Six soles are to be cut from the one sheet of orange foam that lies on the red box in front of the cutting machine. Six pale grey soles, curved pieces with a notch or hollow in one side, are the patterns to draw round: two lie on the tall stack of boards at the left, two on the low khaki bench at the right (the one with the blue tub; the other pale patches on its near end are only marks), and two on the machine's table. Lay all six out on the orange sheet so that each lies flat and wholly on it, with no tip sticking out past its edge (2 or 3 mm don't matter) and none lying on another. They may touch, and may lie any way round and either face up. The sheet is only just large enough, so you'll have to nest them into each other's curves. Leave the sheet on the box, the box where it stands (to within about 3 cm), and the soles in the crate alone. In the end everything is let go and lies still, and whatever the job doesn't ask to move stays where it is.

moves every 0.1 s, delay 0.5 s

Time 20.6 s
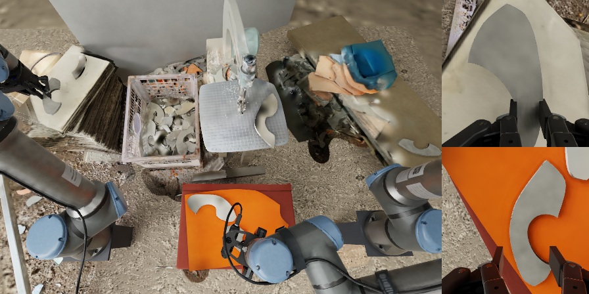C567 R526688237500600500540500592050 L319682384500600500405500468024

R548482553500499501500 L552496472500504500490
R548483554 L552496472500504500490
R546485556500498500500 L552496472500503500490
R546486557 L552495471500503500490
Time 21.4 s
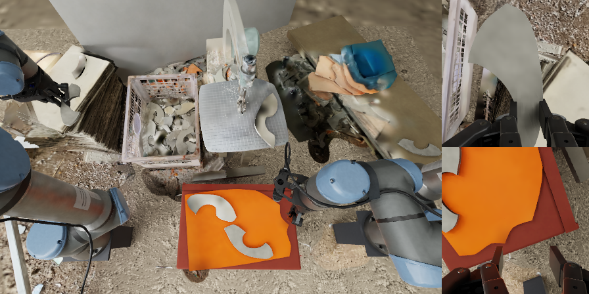C567 R560671272500600500537500593050 L353672365500600500403500476024

R544498559 L551497469500503500490
R546500557 L551497469500504500490
R552506550500499501500 L550498468500504500490
R557510545 L550498467500503500490
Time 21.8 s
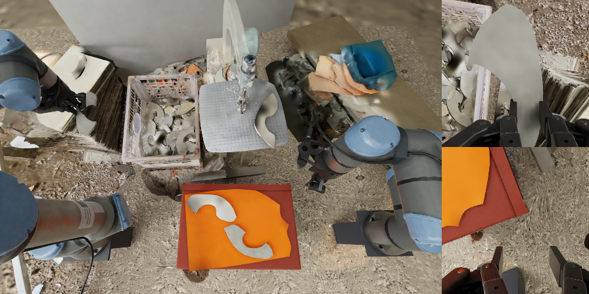C567 R576667293500600500536500593050 L372671354500600500402500480024

R562513537500498500500 L549498467500503500490
R564514533 L549498466500503500490
R566516527500498500500 L548499465500504500490
R567517524 L548499465500503500490
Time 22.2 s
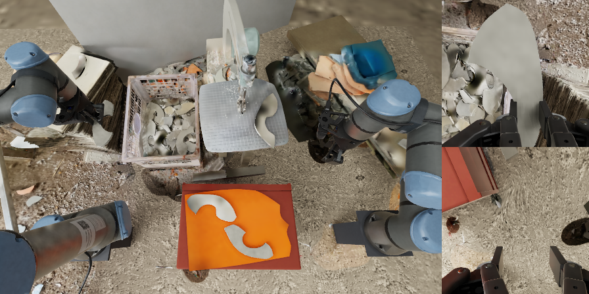C567 R593666314500600500534500594050 L390670342500600500401500484024

R568518520 L547500464500503500490
R568519518500499501500 L547500463500503500490
R569521516 L546501462500504500490
R569521514500498500500 L545501461500504500490
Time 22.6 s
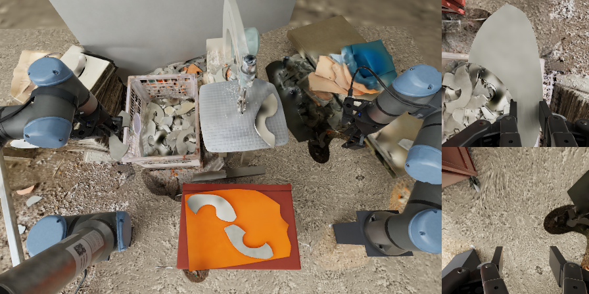C567 R616671328501600499532500595050 L408669330500600500401500488024

R570521512 L544501460500504500490
R570521511 L543501459500503500490
R570522509500499500500 L542502458500503500490
R570523508 L542503458500503500490
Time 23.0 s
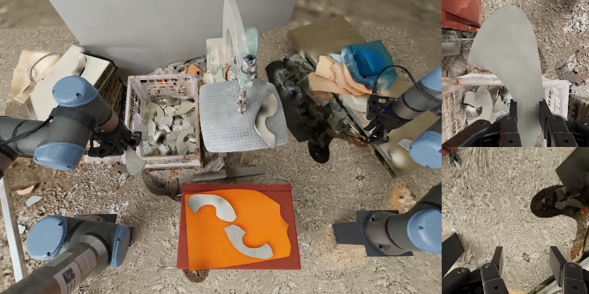C567 R641678335500600499531501595050 L425669316500600500400500492024

R570523507500498500500 L541504457500504500490
R570523507 L539504456500504500490
R570522506 L537504455501503500490
R571522505501499500500 L537504454500503500490
